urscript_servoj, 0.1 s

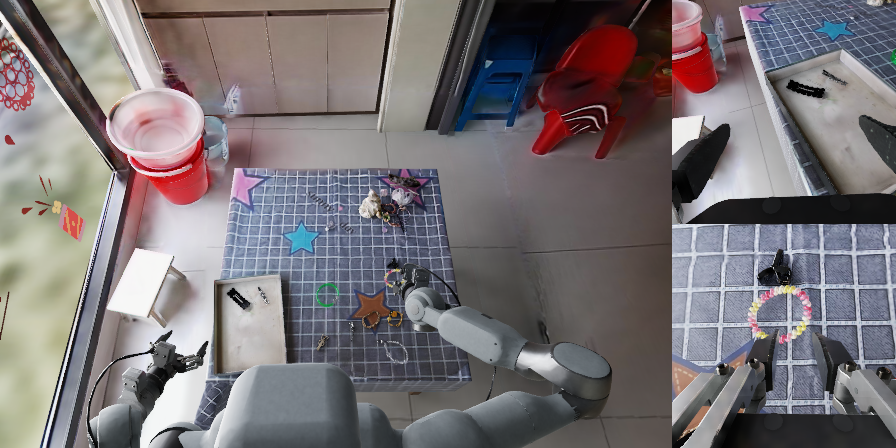R joints 8 22 -72 111 111 -13 44, 498 -287 48, 52 -1 -85, -3 -100 0, 32. L joints 118 -73 -71 -134 -25 28 35, 303 326 155, 79 -23 -57, -27 -96 2, 100. Camera 4 -39 1291, 50 -3 -87, -1 -100 2
servoj([0.1330, 0.3757, -1.2611, 1.9332, 1.9455, -0.2343, 0.7757]) # right
rq_move(174) # right
servoj([2.0573, -1.2726, -1.2313, -2.3457, -0.4364, 0.4835, 0.6112]) # left
rq_move(0) # left

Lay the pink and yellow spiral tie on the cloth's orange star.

servoj([0.1419, 0.3746, -1.2576, 1.9086, 1.9323, -0.2530, 0.7413]) # right
